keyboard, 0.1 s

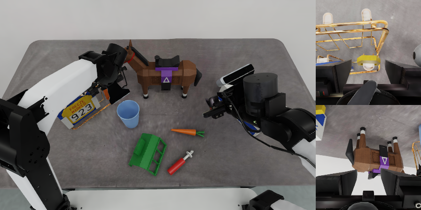R 170 464 311, -33 63 70, -91 -1 -42, 42. L -213 559 441, -36 82 45, 78 0 63, 62. Camera 695, 0 85 52, 100 0 0

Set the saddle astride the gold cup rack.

L> d4 r8 s5
